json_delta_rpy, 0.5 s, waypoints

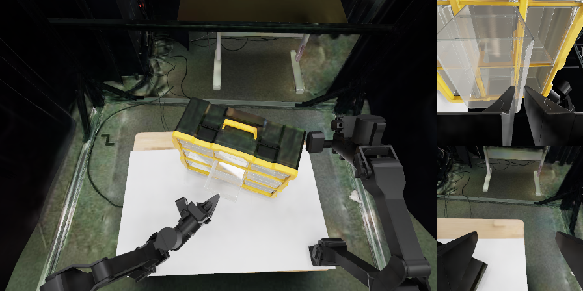R 356 -313 283, 75 -1 -66, -1 -100 1, 86. L 184 51 191, 67 -74 8, -6 5 100, 7. Camera 28 47 912, 43 -1 -90, -4 -100 -1

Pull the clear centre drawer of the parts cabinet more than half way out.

{"right": {"position": {"x": 0.0, "y": -0.1, "z": 0.2}}, "left": {"position": {"x": -0.8, "y": 0.7, "z": -2.2}, "rotation": {"roll": 1.0, "pitch": 0.5, "yaw": -0.1}, "grip": 0.55}}
